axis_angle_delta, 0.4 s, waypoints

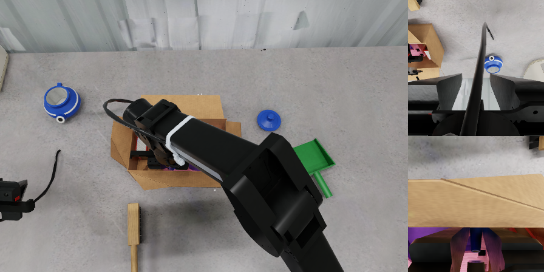R 357 24 53, 1 0 -100, 14 99 0, 18. L 292 289 251, 57 -11 -82, 19 98 0, 43. Camera 139 -20 740, 38 -6 -92, -12 -99 1

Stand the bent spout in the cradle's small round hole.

right position: 0.0 0.0 0.0; rotation: -0.52 0.83 0.22 0.2; gripper: 3.4
left position: 0.0 0.0 0.0; gripper: 4.3
